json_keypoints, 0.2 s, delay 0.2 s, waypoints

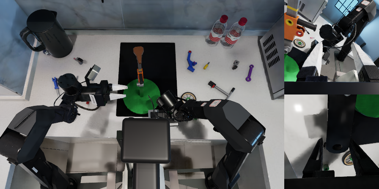R 275 -141 59, 25 8 -97, 97 1 25, 40. L 311 48 285, -2 -100 5, -78 5 63, 47. Camera 74 -20 929, 32 0 -95, -4 -100 -1
{"right": {"points": [244.8, -150.3, 175.3, 245.8, -141.3, 52.0, 303.6, -140.9, 66.9]}, "left": {"points": [313.4, 167.5, 278.9, 284.7, 49.4, 306.0, 336.6, 46.0, 263.9]}}

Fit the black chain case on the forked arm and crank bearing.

{"right": {"points": [232.5, -120.1, 220.8, 258.8, -46.7, 129.0, 277.1, -54.9, 129.9]}, "left": {"points": [273.5, 176.2, 265.2, 220.7, 68.3, 298.2, 273.4, 51.7, 259.7]}}
